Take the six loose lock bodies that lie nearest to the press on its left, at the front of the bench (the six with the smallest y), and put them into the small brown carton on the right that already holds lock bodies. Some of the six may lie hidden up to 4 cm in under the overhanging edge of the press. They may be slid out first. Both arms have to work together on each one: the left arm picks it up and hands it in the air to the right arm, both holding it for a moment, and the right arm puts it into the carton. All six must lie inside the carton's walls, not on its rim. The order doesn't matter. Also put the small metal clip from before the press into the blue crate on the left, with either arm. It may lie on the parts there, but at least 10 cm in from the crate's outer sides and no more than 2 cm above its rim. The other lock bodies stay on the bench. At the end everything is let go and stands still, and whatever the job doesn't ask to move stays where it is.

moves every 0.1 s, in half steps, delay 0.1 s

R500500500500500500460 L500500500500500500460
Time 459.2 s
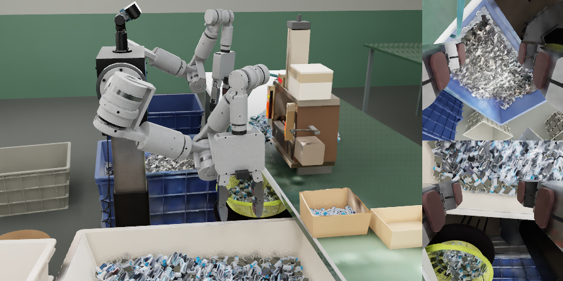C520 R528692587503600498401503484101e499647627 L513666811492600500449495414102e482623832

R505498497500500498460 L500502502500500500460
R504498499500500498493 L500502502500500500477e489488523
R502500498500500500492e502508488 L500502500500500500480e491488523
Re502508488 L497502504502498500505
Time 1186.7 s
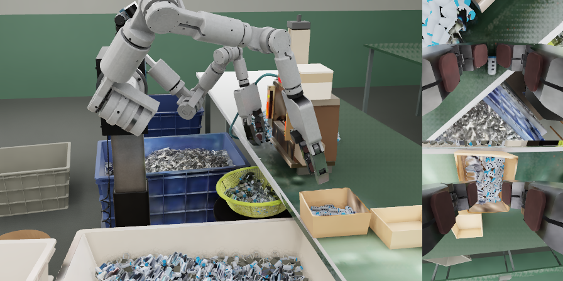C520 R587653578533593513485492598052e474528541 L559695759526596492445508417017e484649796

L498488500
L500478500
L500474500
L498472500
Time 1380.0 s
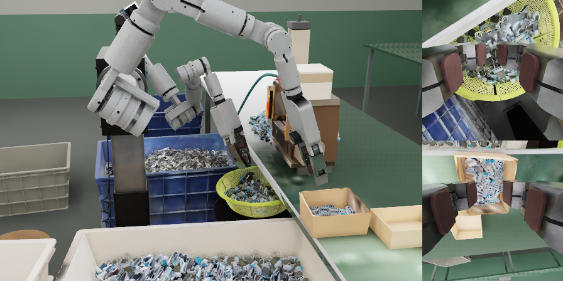C520 R586653578533594513484491598052e474518568 L539694694538591485460501408035e480653764

hold
hold
hold
L500500500500500500509
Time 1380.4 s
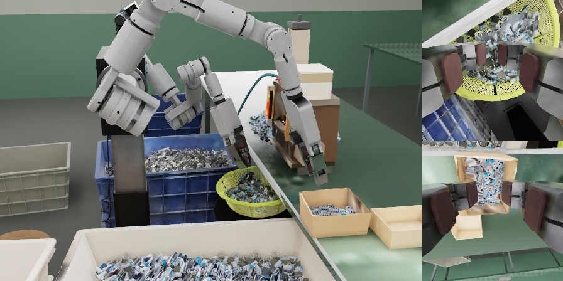C520 R586653578533594513484491598052e474518568 L539694694538591485460501408036e480653764

hold
L502512500500500500480
L504524501500500500484
L504528501500500500506
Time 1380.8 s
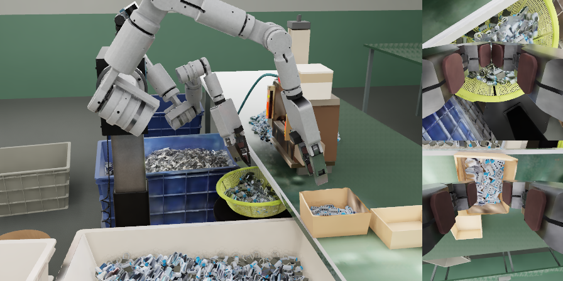C520 R586653578533594513484491598053e474518568 L540695693538591484460501408018e480653765

L504528501
L506530503
L506528503
L504518503
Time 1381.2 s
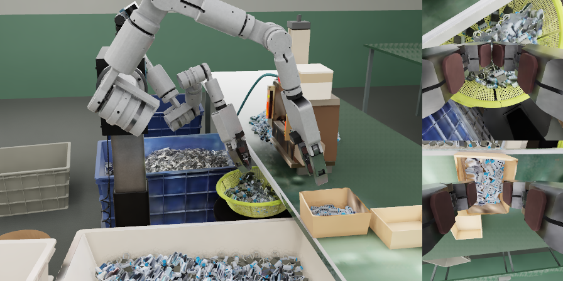C520 R586653578533594513484491598052e474518568 L541700693538591484460501408016e478656767

L504520501
L508524501
L510526503
L510528503
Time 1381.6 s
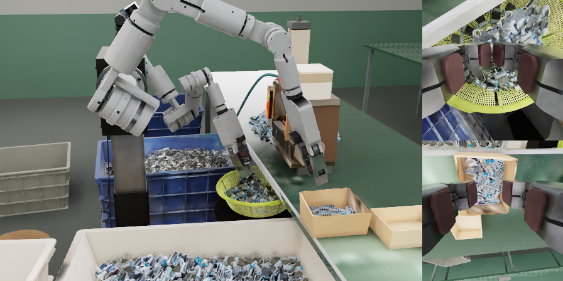C520 R586653578533594513484491598051e474518568 L543705693538591484460501408017e477658769

L510528503
L508524503
L506524503
L506528501e485516494
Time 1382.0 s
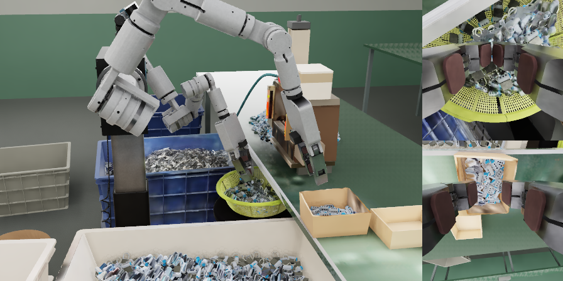C520 R586653578533594513484491598052e474518568 L545710693538591484461501408017e476660771

L508530503e483518491
L502522500
L502518500
L502518500
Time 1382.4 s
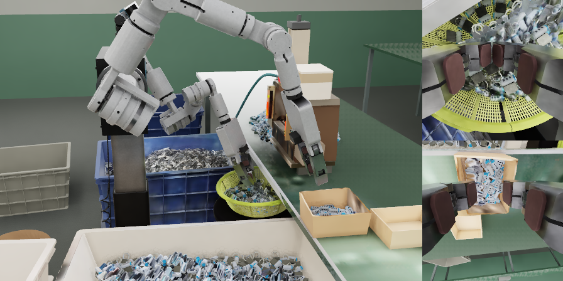C520 R586653578533594513484491598053e474518568 L546715694538591484460501408017e473663771

L500514500
L500510500e488510486
L500508500e486510484
L496510497
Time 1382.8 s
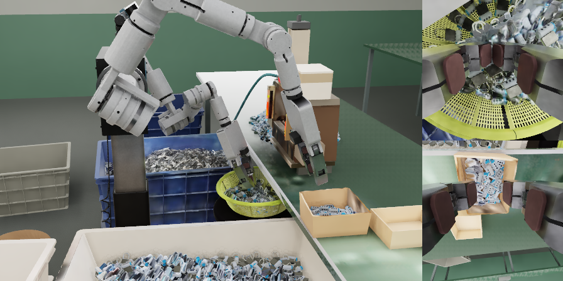C520 R586653578533594513484491598052e474518568 L547718695539591485460502408017e472664771

L498508500
L500506500
L505504495
L509504491e499498482
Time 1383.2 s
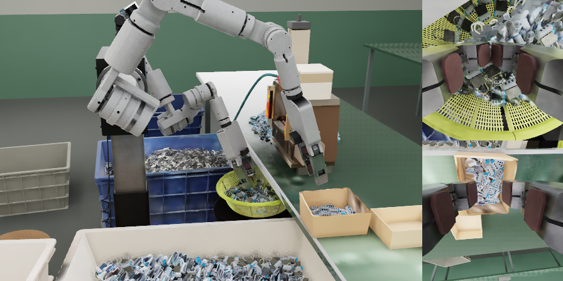C520 R586653578533594513484491598051e474518568 L547718694539591484460501408017e471665770

L510502487e499496480
L507504483
L507504483
L504502486
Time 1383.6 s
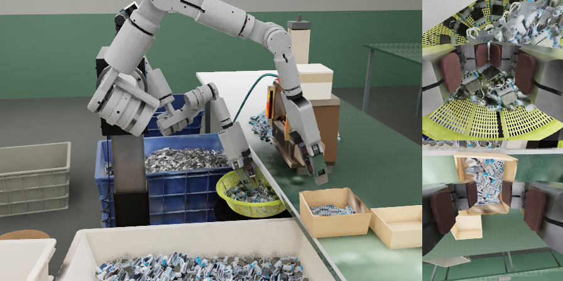C520 R586653578533594513484491598052e474518568 L548719691539591484460501408017e470664767

L501492494
L500484500
L498480498
L496480497
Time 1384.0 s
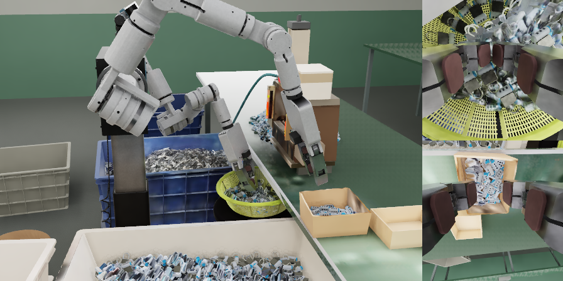C520 R586653578533594513484491598053e474518568 L548719691538591485460502408017e471664766

L494476499500500500521
L492472499500500500522
L494480497500500500506
L496488499
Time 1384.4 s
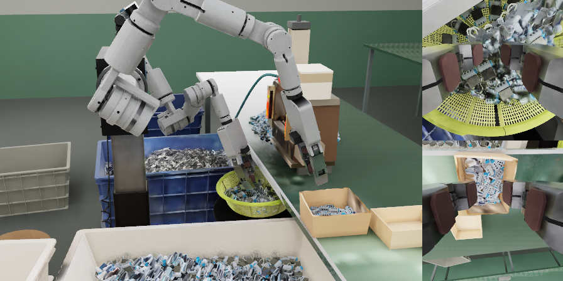C520 R586653578533594513484491598052e474518568 L546715691538591486460502408040e472662764

L496490499
L498494498
L500498498500500500506e507494507
Le507494507
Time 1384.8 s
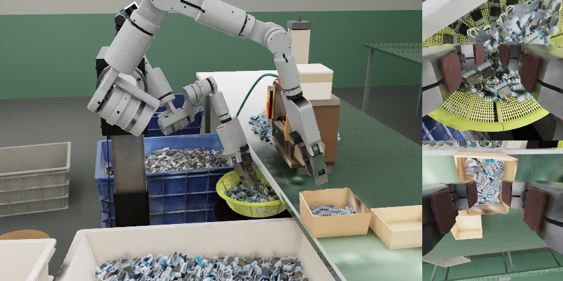C520 R586653578533594513484491598052e474518568 L546713690538592485460502408038e472662764

hold
hold
hold
L500500500500500500506
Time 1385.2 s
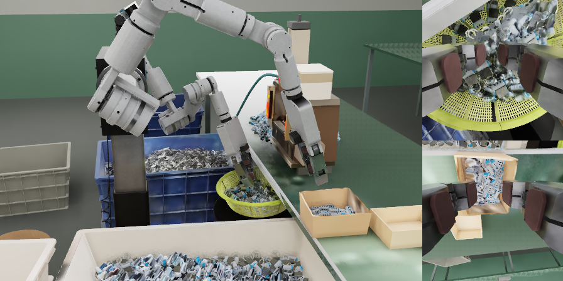C520 R586653578533594513484491598053e474518568 L546712690538591485460501408037e473661764

hold
hold
L500500500500500500505
L500500500500500500505
